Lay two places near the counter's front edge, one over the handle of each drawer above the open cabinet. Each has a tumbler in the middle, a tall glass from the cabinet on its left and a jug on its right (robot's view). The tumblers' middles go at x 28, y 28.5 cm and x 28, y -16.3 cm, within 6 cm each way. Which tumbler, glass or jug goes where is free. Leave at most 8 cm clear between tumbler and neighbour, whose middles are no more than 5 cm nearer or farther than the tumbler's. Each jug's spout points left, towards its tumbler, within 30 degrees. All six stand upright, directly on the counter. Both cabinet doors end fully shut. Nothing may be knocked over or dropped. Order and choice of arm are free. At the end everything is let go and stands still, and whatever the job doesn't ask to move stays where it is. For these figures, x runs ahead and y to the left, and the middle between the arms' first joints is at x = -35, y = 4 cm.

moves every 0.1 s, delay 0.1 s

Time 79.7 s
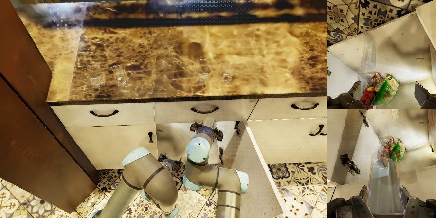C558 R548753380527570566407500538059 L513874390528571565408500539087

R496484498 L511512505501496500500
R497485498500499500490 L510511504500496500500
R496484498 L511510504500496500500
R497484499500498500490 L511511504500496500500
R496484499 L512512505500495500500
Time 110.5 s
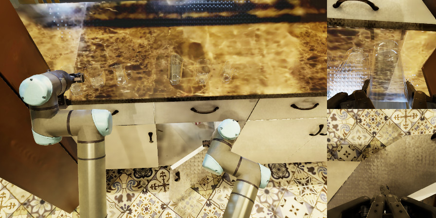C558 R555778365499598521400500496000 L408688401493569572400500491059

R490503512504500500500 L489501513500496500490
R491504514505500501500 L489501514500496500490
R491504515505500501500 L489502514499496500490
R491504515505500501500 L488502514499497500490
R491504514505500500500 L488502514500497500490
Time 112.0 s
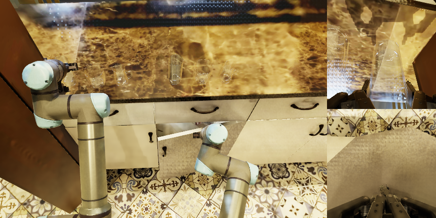C558 R546780382499591542400501496000 L398691414485569570402500479059

R497503508503500501500 L499507500
R497502508503500500500 L499505501
R498501507503500500500 L499504501
R498502507 L500504501
R499502506502500500500 L500504500
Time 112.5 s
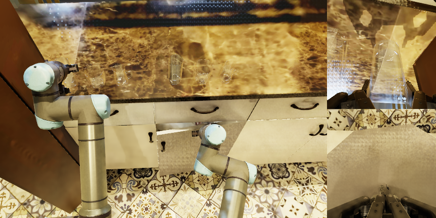C558 R544781385499588547400500496000 L398693414485569570402500479059

R498501506502500500500 L500503500
R498501505 L500503501
R498502504502500501500 L500503501
R499502503 L500503501
R499502503 L500502501
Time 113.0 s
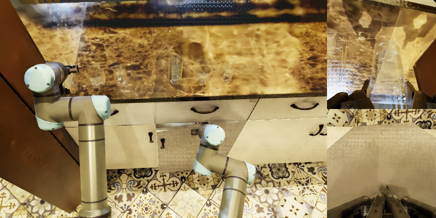C558 R544781388498587550400500496000 L398694414485569570402500479059

R500501503501500500500
R500501504
R500501503502500500500
R499501503
R499501503
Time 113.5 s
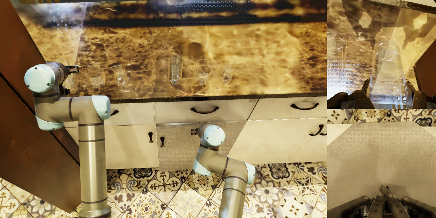C558 R544781389498586552400500496000 L398694414485569570402500479059

R499500503501500500500
R499500503
R499501503502500500500
R499501503
R500502503
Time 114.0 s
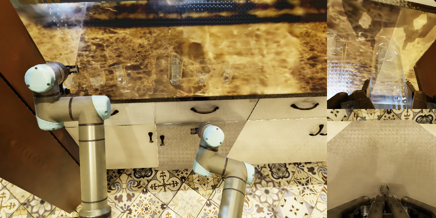C558 R543781390498584553400501496000 L398695414485569570402500479059

R500501503
R500501502 L499500500500500500529
L499500500500500500529
L499500500500500500529
L500500499500500500522
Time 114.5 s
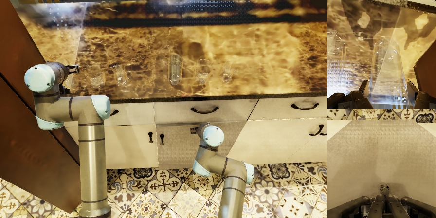C558 R543781391498584554400500496000 L398695415485569570402500479072

L500500499500500500509
hold
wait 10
R500500503 L501496496
R500500505 L502492492
R500500505 L503488488
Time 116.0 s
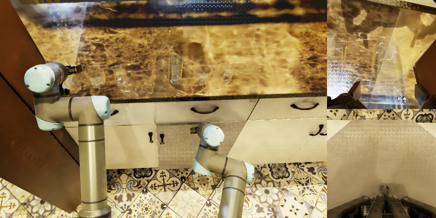C558 R543781391498584554400500496000 L398694414485569570402500479088

R500500503 L504487488
R500500502 L503488489
L503489490
L503489490
R500495498 L503488489
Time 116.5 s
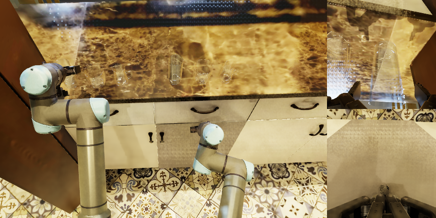C558 R543781393498584554400500496000 L399689409485570570402500479088

R500490495 L503487488
R501486492 L503487488
R501486491 L504488489
R501489493500500500517 L503491492
R501491494500500500517 L502493493
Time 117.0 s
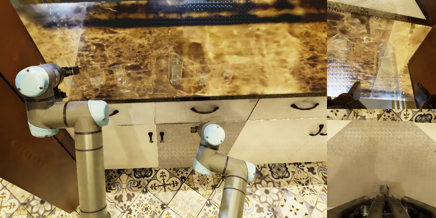C558 R543777390498584554400500496000 L400684404485569570402500479088

R501493496500500500534 L501494494
R501493495501500500522 L502493494
R501493496500500500535 L502493495
R501493495500500500523 L502494495
R501494495500500500535 L502494494
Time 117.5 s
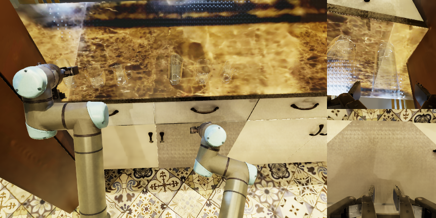C558 R543774388498584554400500496040 L400682401485569570402500479088

R501494495500500500525 L502494494
R501491494500500500535 L502491492
R501489492500500500526 L503489491
R501490493500500500516 L502492493
R500494496500500500505 L502496497
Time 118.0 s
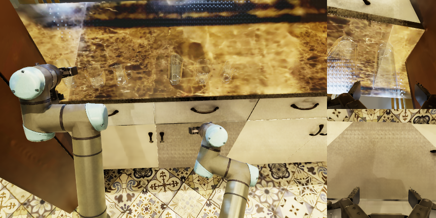C558 R543770386498584554400500496085 L401678398485569570402500479088

R500497499
R500498498
R501497498
R501497498
R501498499
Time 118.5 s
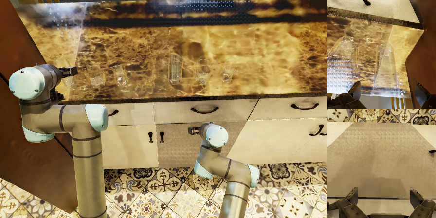C558 R543769385498584554400500496087 L401678397485569570402500479088

hold
hold
hold
hold
hold
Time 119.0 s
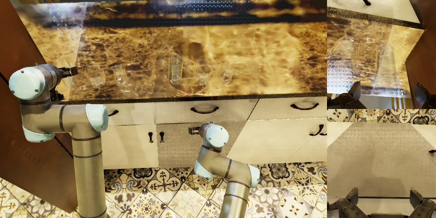C558 R543768385498584554400500496087 L402678397485569570402500479088

hold
hold
hold
hold
hold
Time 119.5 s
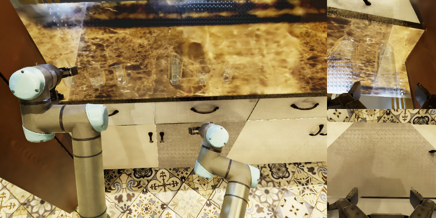C558 R543768385498584554400500496087 L402678397485569570402500479088

hold
hold
hold
